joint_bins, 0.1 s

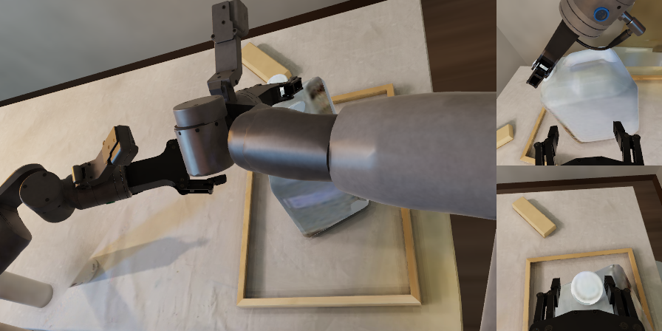R joints 99 9 -97 -90 138 5 -74, 545 79 230, 76 9 -64, 11 -99 -1, 57. L joints -79 90 86 -122 -63 12 -29, 415 165 224, 50 -75 -44, -87 -44 -22, 71. Camera 142 -207 717, 41 48 -78, 22 -88 -43

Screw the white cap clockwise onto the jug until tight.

129 136 127 124 123 139 142 202 128 128 128 128 128 128 128 255
